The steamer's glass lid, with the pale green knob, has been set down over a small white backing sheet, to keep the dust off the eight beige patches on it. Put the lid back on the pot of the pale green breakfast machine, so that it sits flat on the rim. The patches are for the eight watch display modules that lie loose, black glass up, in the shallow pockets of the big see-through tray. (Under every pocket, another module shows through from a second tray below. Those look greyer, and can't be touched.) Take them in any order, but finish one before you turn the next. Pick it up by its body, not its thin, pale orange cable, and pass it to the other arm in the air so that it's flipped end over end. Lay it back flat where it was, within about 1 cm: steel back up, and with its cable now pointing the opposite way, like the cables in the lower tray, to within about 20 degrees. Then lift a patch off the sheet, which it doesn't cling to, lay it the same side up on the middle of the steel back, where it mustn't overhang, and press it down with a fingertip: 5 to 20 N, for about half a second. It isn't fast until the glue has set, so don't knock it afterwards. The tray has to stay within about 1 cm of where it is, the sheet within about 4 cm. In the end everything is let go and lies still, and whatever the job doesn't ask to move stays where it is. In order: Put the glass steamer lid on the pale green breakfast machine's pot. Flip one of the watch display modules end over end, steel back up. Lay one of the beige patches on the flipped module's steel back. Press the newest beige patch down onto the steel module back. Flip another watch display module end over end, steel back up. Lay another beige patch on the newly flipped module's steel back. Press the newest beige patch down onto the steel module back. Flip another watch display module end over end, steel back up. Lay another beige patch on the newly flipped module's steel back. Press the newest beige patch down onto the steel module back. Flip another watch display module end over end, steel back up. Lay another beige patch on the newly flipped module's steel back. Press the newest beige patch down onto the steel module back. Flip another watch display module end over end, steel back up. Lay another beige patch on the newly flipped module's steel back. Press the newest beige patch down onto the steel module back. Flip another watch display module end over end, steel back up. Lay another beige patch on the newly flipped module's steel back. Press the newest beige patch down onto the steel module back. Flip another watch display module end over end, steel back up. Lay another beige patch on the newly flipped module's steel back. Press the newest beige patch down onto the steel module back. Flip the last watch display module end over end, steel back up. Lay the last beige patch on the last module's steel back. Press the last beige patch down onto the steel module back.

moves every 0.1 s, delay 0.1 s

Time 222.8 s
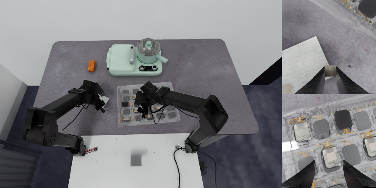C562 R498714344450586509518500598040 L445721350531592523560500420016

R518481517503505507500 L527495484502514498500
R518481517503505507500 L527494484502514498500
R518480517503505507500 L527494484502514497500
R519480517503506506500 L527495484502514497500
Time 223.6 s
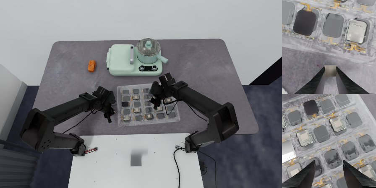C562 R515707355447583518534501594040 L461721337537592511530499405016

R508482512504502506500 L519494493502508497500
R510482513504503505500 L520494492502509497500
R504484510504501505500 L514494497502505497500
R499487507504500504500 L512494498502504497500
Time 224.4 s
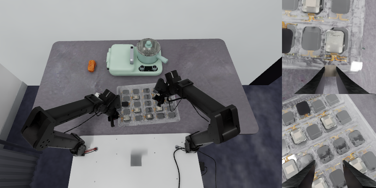C562 R519704357445581521537502593040 L468721331538592506517499402016

R497491504503500503500 L512494499502504497500
R498494503502500502500 L512495499501504497500
R499497502 L510495501501503497500
R500499502 L507495502502502497500
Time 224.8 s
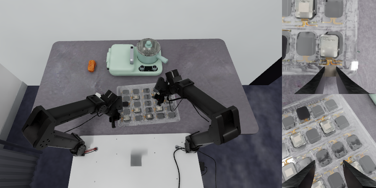C562 R518702358443579522537500593040 L470721330538592504514499401016

L507494502502501497500
L507494502502501497500
L506494502501501497500
L506494503502500497500
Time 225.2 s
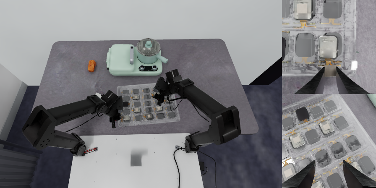C562 R518702358443579523537500593040 L470721330539592504513499401016

L505495502
L504497502
L502499501
hold
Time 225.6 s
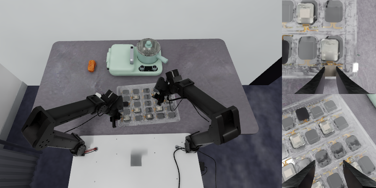C562 R518702359443579523537500593040 L472720331540591506513500401016

hold
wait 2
L508504501500502500500
L514507501
L512506501500502500500
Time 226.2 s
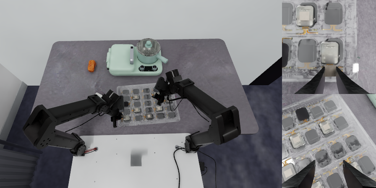C562 R518702359443579523537500593040 L474721331541591504511500401016

L509505502
L508506502500502500500
L507507502
L506506502
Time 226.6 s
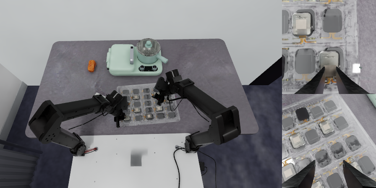C562 R518702359443579523537500593040 L477723331541591503510499400016

L504506501
L502507500
L501508500
L500508499
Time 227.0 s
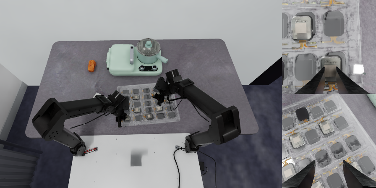C562 R518702359443579523537500593040 L479725332542591504509500400016

L499505499
L499502499
L498502498
L498502498
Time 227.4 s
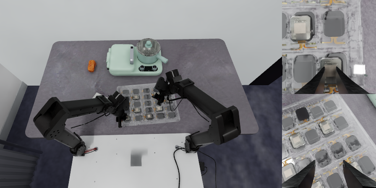C562 R518702359443579523537500593040 L479726332542591504509500400016

L498502499
hold
hold
L499500500501500500514
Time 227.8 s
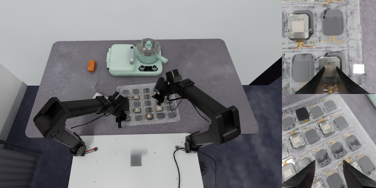C562 R518702359443579523537500593040 L479726331541591503509499400016

L500500500501500500508
hold
hold
hold
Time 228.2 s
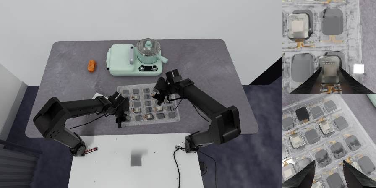C562 R518702359443579523537500593040 L479726331541591504509500400024

hold
L500496501
L500492500
L500494506506500501500
L500497512513500502500
L500502511511500501500
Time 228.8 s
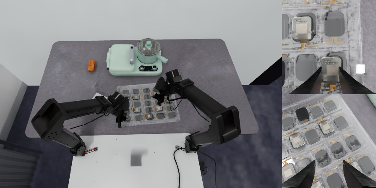C562 R518702359443579523537500593040 L479725333540591510509508401024

L500505506505500500500
L497508500500501501500
L494511496499501503500
L493510495498500503500
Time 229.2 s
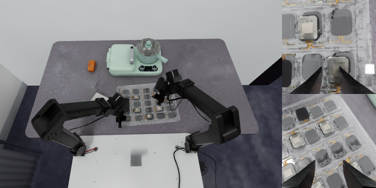C562 R518702359443579523537500593040 L479726334540591514508511401024

L492510495498500504500
L493509495498500504500
L493509495498500504500
L493509495498500504500
L493509495498500504500
L495506497498500503500
L497503498499500502500
L499493500500500500500
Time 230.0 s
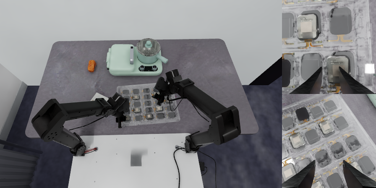C562 R518702359443579523537500593040 L479726334540591514508511401024

L501482502501500499500
L502476502
L501477501
L493489508497500501500
